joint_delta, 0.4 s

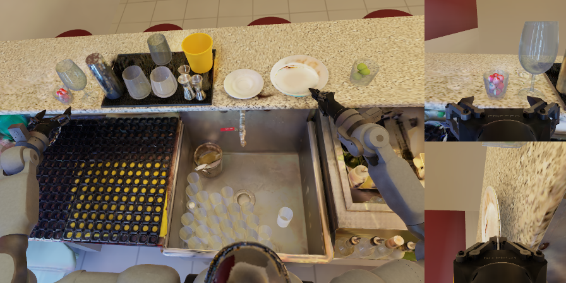R joints -14 33 -7 103 158 3 40, 677 -222 284, 87 41 -28, -23 -17 -96, 4. L joints 51 14 -5 -70 -99 16 17, 604 732 306, 94 12 -31, 12 -99 0, 101. Camera -1 -5 1088, 50 14 -86, 6 -99 -12

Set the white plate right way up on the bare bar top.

R455535563480481482512496 L503484484494501489466501
